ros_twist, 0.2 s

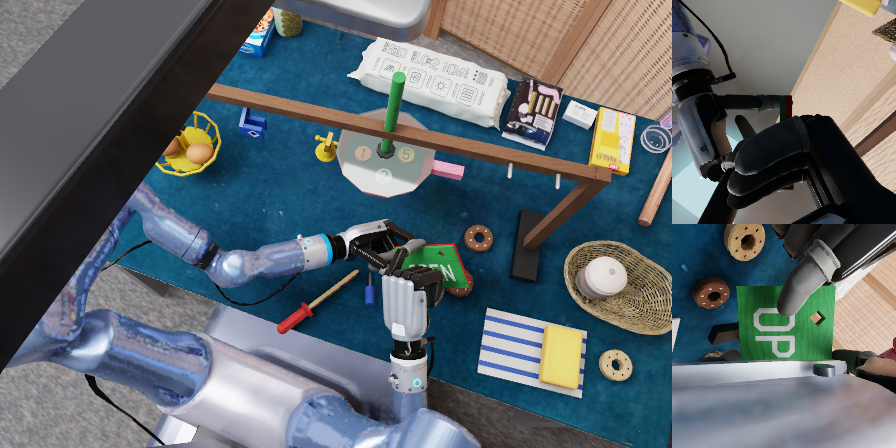R 311 -189 186, 83 -21 -51, 51 63 58, 79, tips -23 58 137, -29 155 136, -29 83 76, -47 87 73, -63 88 64. L 314 -154 153, -24 -91 33, 86 -36 -37, 32, tips 32 83 134, 38 134 132, 36 85 76, 53 87 71, 70 91 66. Camera 21 -129 1083, 32 13 -94, 36 -93 0

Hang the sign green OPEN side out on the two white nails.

right_twist: {linear: {x: 0.000, y: 0.000, z: 0.000}, angular: {x: 0.00, y: 0.00, z: 0.00}}
right_gripper: {position: 0.033}
right_thumb: {thumb_x: 0.000, thumb_y: 0.000, thumb_z: 0.000}
right_index: {index_x: 0.000, index_y: 0.000, index_z: 0.000}
right_middle: {middle_x: 0.000, middle_y: 0.000, middle_z: 0.000}
right_ring: {ring_x: 0.000, ring_y: 0.000, ring_z: 0.000}
right_little: {little_x: 0.000, little_y: 0.000, little_z: 0.000}
left_twist: {linear: {x: 0.001, y: 0.119, z: -0.099}, angular: {x: 0.07, y: -0.06, z: -0.04}}
left_gripper: {position: 0.040}
left_thumb: {thumb_x: 0.000, thumb_y: 0.000, thumb_z: 0.000}
left_index: {index_x: 0.000, index_y: 0.000, index_z: 0.000}
left_middle: {middle_x: 0.000, middle_y: 0.000, middle_z: 0.000}
left_ring: {ring_x: 0.000, ring_y: 0.000, ring_z: 0.000}
left_little: {little_x: 0.000, little_y: 0.000, little_z: 0.000}
